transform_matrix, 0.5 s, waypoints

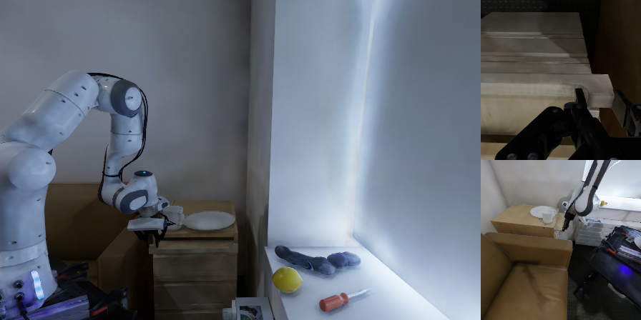R 505 178 26, 21 17 -96, -66 75 -1, 35. Camera -204 -845 563, 78 61 -14, 61 -79 1
matrix: -0.725 -0.656 0.209 0.505 -0.634 0.755 0.168 0.178 -0.268 -0.011 -0.963 0.026; gripper: 0.035

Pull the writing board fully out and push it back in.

matrix: -0.728 -0.662 0.175 0.432 -0.643 0.749 0.160 0.115 -0.237 0.004 -0.972 0.026; gripper: 0.000
